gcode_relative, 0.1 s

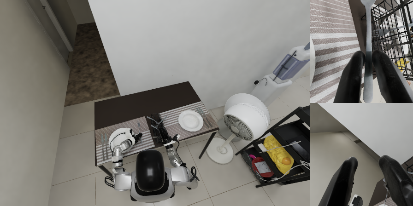R 294 -90 247, 86 28 43, 51 -43 -74, 28. L 337 70 98, 63 -58 -52, -8 -71 70, 7. Camera -123 -26 1061, 62 -4 -79, -9 -100 -3

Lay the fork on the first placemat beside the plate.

T1 G91 G1 X0.0 Y0.0 Z0.0 A0.0 B0.0 C0.0 S29.0
T2 G91 G1 X0.6 Y0.7 Z-6.7 A3.0 B1.2 C0.9 S0.0
